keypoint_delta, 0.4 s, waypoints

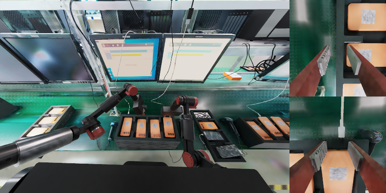R 194 605 406, 1 95 30, 100 0 -4, 39. L -12 583 423, 35 94 -2, -2 -1 -100, 32. Base. Head 0 41. Camera 789, 0 68 73, 100 1 0

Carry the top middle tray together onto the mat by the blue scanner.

R498501491505500498496500498 L500500500500500504500500495 B500500500
